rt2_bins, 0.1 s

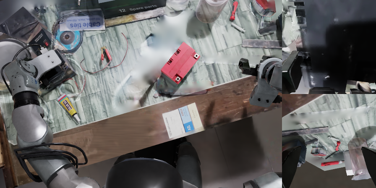R 337 -268 173, 37 -2 -93, 17 98 4, 81. L 321 366 50, 16 4 -99, -80 -58 -15, 75. Camera 159 1 864, 13 6 -99, 4 -100 -5

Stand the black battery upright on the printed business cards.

0 128 128 128 128 128 128 1 126 127 129 126 131 128 144
